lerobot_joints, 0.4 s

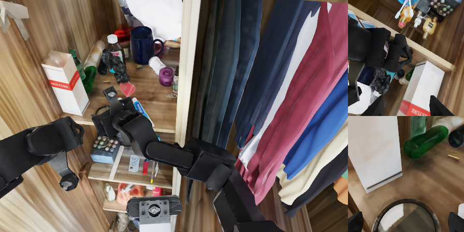R joints -60 -1 60 -108 -28 -41 68, 453 150 424, 72 61 -32, 65 -76 0, 82. L joints 13 -171 -1 140 18 1 7, 297 194 515, 73 -17 -67, -16 90 -40, 43. Camera -70 -10 983, 66 -6 -75, -6 -100 3
{"right_j1.pos": -60.2, "right_j2.pos": -1.4, "right_j3.pos": 59.7, "right_j4.pos": -108.0, "right_j5.pos": -28.4, "right_j6.pos": -40.6, "right_j7.pos": 68.4, "right_grip.pos": 82, "left_j1.pos": 13.1, "left_j2.pos": -171.3, "left_j3.pos": -1.3, "left_j4.pos": 139.6, "left_j5.pos": 17.9, "left_j6.pos": 1.1, "left_j7.pos": 7.3, "left_grip.pos": 43}

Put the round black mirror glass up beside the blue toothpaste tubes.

{"right_j1.pos": -59.8, "right_j2.pos": -0.7, "right_j3.pos": 59.6, "right_j4.pos": -109.9, "right_j5.pos": -27.4, "right_j6.pos": -41.1, "right_j7.pos": 67.8, "right_grip.pos": 85, "left_j1.pos": 13.1, "left_j2.pos": -171.3, "left_j3.pos": -1.3, "left_j4.pos": 139.6, "left_j5.pos": 17.9, "left_j6.pos": 1.1, "left_j7.pos": 7.3, "left_grip.pos": 45}
